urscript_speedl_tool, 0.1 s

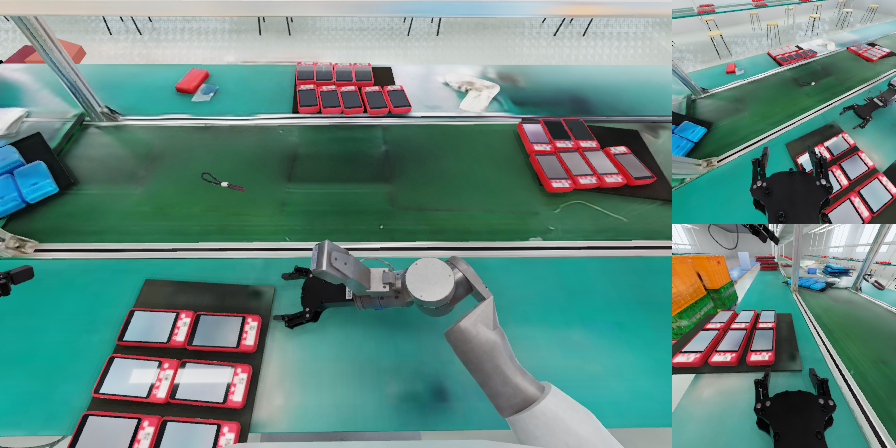R -89 515 186, -92 39 7, 8 0 100, 70. L -411 327 161, 38 55 74, 89 -1 -45, 70. Camera 560, 1 83 56, 100 -1 0

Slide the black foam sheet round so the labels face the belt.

speedl(in_tool([0.000, 0.000, 0.000, 0.00, 0.00, 0.00]), a=5) # right
rq_move(0) # right
speedl(in_tool([-0.072, -0.001, 0.040, -0.30, 0.14, 0.16]), a=5) # left
rq_move(0) # left
